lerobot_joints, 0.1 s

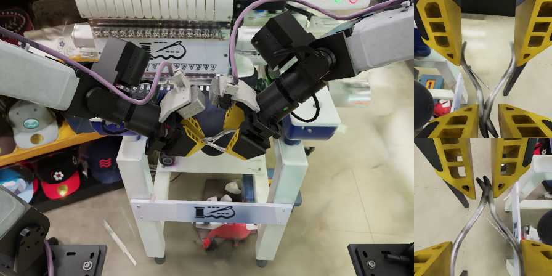R joints 43 88 52 -24 -30 -40, 201 -10 100, -3 65 -76, 100 2 -1, 55. L joints -32 79 32 -3 44 38, 199 51 96, 3 -83 -55, -100 -5 2, 16. Camera -193 33 510, 69 0 -72, 0 -100 0
{"right_j1.pos": 43.1, "right_j2.pos": 88.3, "right_j3.pos": 52.2, "right_j4.pos": -24.5, "right_j5.pos": -29.6, "right_j6.pos": -39.9, "right_grip.pos": 58, "left_j1.pos": -31.8, "left_j2.pos": 79.2, "left_j3.pos": 32.1, "left_j4.pos": -2.6, "left_j5.pos": 43.5, "left_j6.pos": 37.5, "left_grip.pos": 17}

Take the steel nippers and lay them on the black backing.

{"right_j1.pos": 43.1, "right_j2.pos": 88.3, "right_j3.pos": 52.2, "right_j4.pos": -24.6, "right_j5.pos": -30.0, "right_j6.pos": -40.9, "right_grip.pos": 15, "left_j1.pos": -31.8, "left_j2.pos": 79.5, "left_j3.pos": 32.0, "left_j4.pos": -2.4, "left_j5.pos": 43.7, "left_j6.pos": 38.4, "left_grip.pos": 0}
